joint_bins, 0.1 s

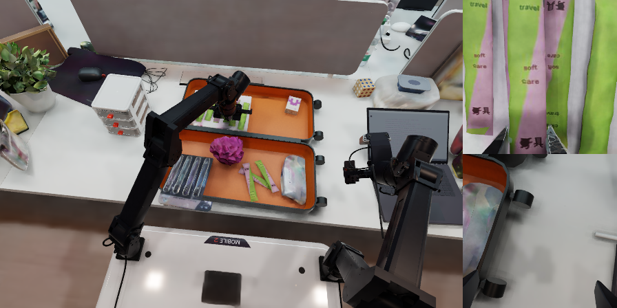R joints -24 59 59 -59 -19 -29, 252 -353 187, 56 10 -83, 17 -99 0, 88. L joints -31 140 133 -63 -13 -26, 498 58 67, 36 1 -93, -2 -100 -2, 24. Camera -139 -3 842, 52 4 -85, 10 -99 2

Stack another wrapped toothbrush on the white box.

128 128 128 128 128 128 255 128 128 125 131 127 128 0
